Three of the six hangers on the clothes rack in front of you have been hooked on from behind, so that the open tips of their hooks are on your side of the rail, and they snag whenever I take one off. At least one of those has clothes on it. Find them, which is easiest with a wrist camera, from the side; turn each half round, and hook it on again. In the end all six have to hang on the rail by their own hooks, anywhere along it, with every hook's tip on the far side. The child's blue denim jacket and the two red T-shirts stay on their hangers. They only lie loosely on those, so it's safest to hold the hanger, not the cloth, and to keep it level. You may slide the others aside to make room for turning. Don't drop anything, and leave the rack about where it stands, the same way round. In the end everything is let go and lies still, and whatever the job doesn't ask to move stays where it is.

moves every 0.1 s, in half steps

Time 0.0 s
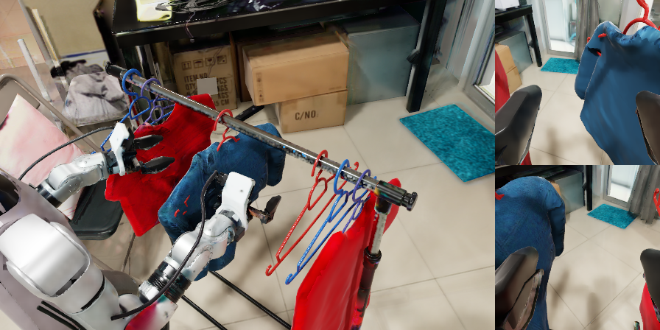C543 R497659404548524585586506450075e446651329 L443656438586513548548505413075e371656385

R490462498498498494461 L486476496494508499466
R482424497498496488461 L471450493488514502466
R459418507500496487475 L452416485487530503480
R442432521501496489494 L442396480488542504500
R411462552504496492500 L436390475491554505500
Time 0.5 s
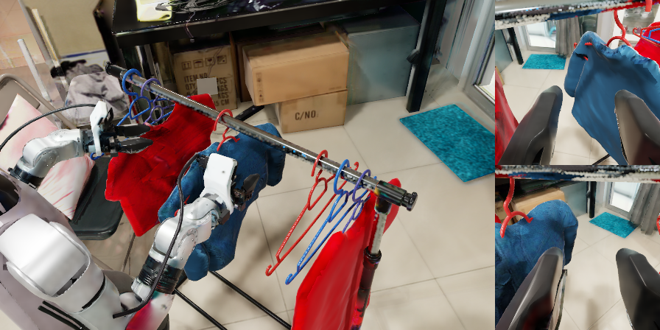C543 R489647406547521586588501452037e446651330 L434642437593519530530503405042e365652393

R392480577502496493500 L433396472491560505500
R421494558e472504535 L455434482491540502500e471454549
R438496550 L467454491492530499500
R467502529e495498517 L483478495493516498500e490484513
R478500520e503498507 L487486503497506497500e493490508
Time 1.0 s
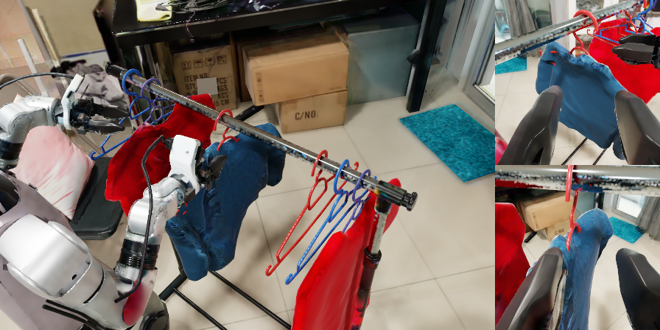C543 R474645417546519587589499453037e441652338 L427630433597523503503500400042e359643404

R494500505e516498495 L495492504e500500500
R467498529 L484478503499512498500
R467498529 L484478503499512498500
R478500520 L487482506499506498500
R498498504 L494490505
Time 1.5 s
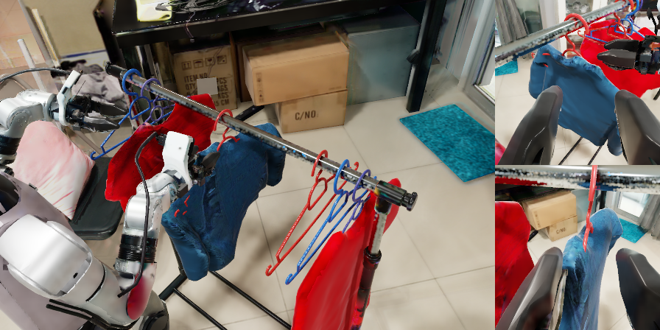C543 R470646421545520587589500454037e442651339 L425628432597523496496499400042e358641405

R500496503 L497492505
R500496503 L495492507
R498496501 L495492507
L497494505
L498496504
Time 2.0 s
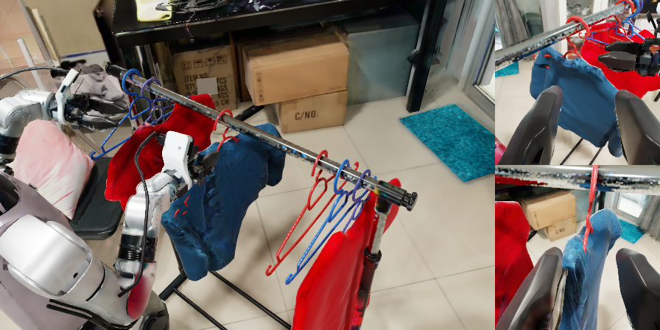C543 R470646421545520587589499454037e442651340 L425627433597522497497499400042e358641405

hold
hold
hold
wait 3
R512512521503500500493
R512512521502500499493e512494508 Le500502500
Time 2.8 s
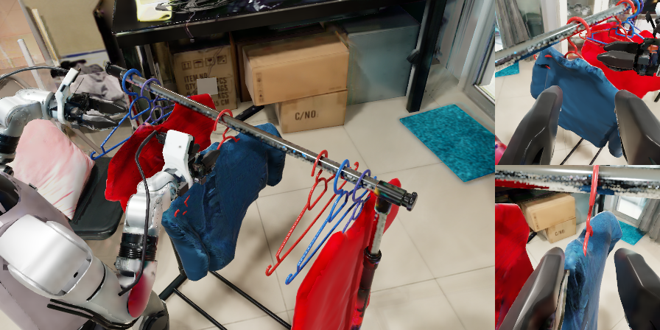C543 R471646422546518587588499453032e442651340 L424627433597522497497499400042e358640405

R522524534
R515516521e516492510 Le499502498
R520526535
R513518523e516492513 Le499502498
R520528535
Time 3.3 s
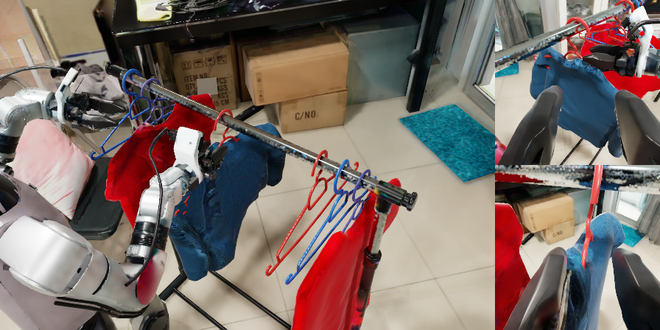C543 R475649429546518587588497453031e445649344 L424627433597522497497499400042e358640405

R515522529
R517520525
R512510511500500503470
R507504505500500503470
R503500500501500502484
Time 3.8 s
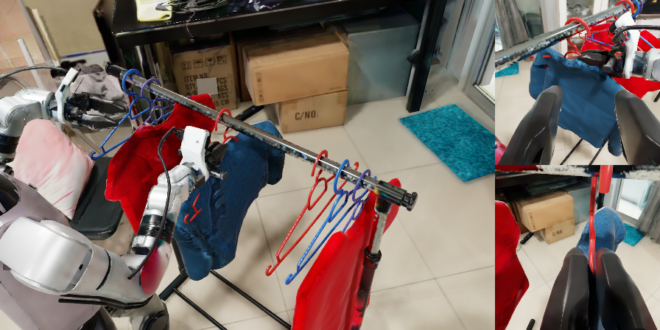C543 R477652433547519587588498453005e446647347 L424627433597522497497499400042e358640405

hold
hold
hold
R507476499
R510454500501502502497
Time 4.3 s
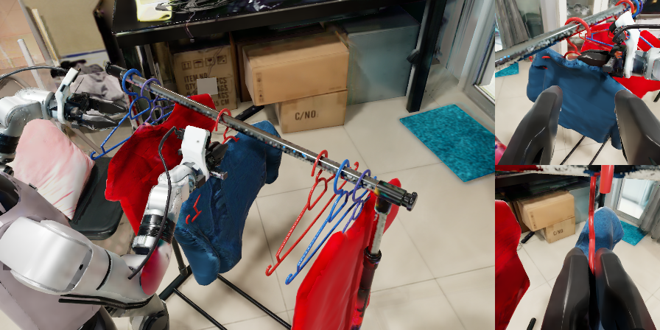C543 R477652432545521587589498454004e447647347 L424627433597522497497499400042e358640405

R536450484501510502497
R560448472506516498497
R584450455512522496497
R591454444513524494497
R582458449513522494497
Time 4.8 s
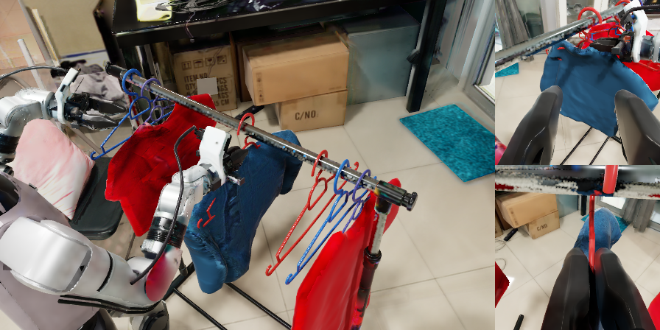C543 R491650423555524580582498443004e451647344 L424627433597522497497499400042e358640405

R569462458512518496497
R541460480512510496497
R519460495512504496497
R507462505512500496497
R505462506512500493497
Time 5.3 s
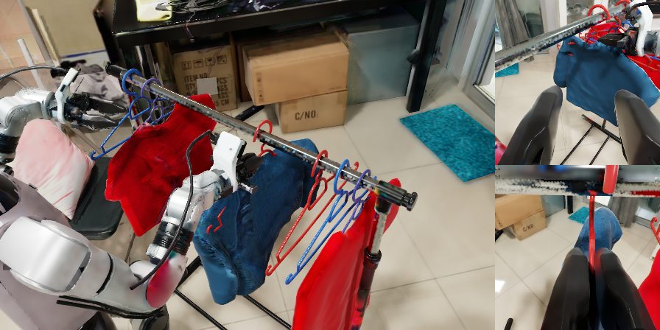C543 R497650418560526576579498438004e452647342 L424627433597522497497499400042e358640405

R505460506512500493497
R507460505512500493497
R507464505511502494497
R505474503508502494497
R504486502
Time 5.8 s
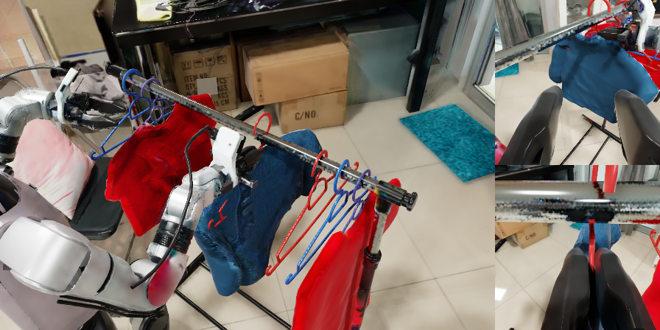C543 R497646419561520577579499438004e453646343 L424627433597522497497499400042e358640405

R500496500
R498498501
hold
hold
hold
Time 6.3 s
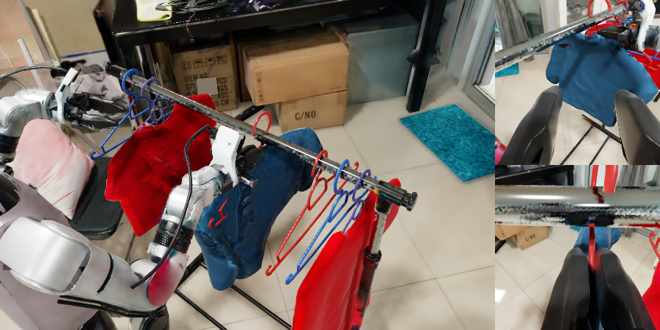C543 R497645419561519577579499438004e453646343 L424627433597522497497499400042e358640405

hold
hold
hold
hold
hold
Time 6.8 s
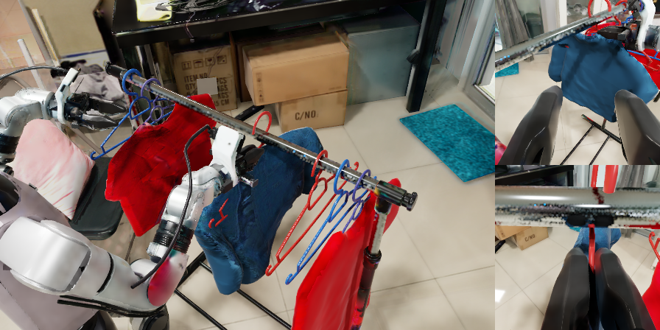C543 R498645419561519577579499438004e453646343 L424627433597522497497499400042e358640405

hold
hold
hold
hold
hold
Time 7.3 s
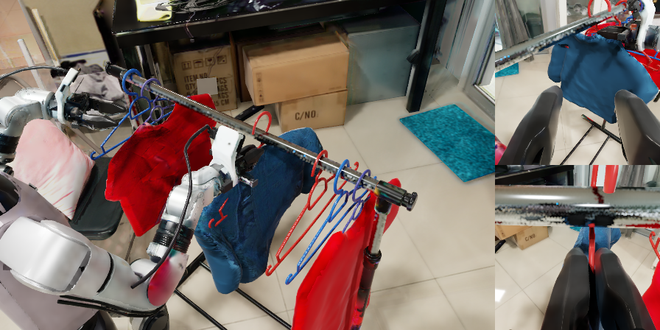C543 R497645419561519577579499438004e453646343 L424627433597522497497499400042e358640405

hold
hold
hold
hold
hold
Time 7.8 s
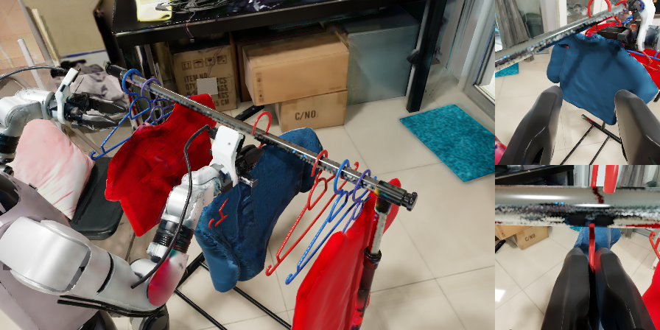C543 R497645419561519577579499438004e453646343 L424627433597522497497499400042e358640405

hold
hold
hold
hold
hold
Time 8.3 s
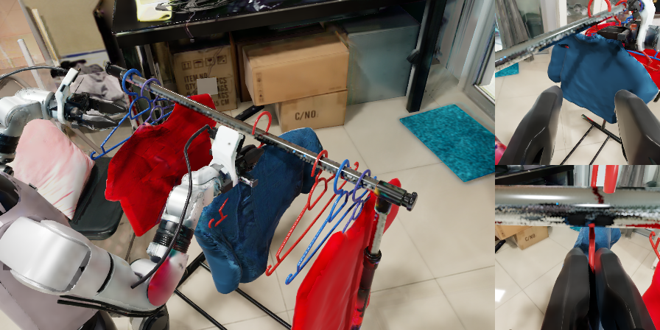C543 R497645419561519577579499438004e453646343 L424627433597522497497499400042e358640405

hold
hold
hold
hold
hold
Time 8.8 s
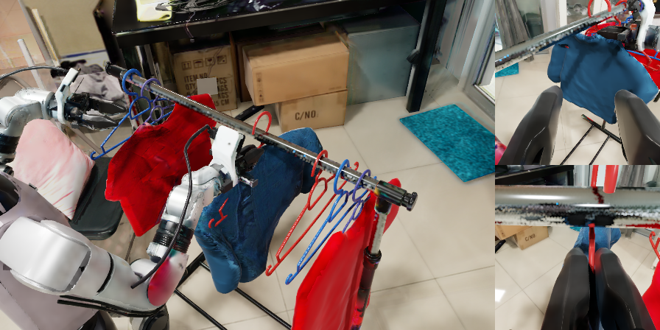C543 R497645419561519577579499438004e453646343 L424627433597522497497499400042e358640405

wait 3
R506498508
R514494517
R524498527
R532504530
R534514532
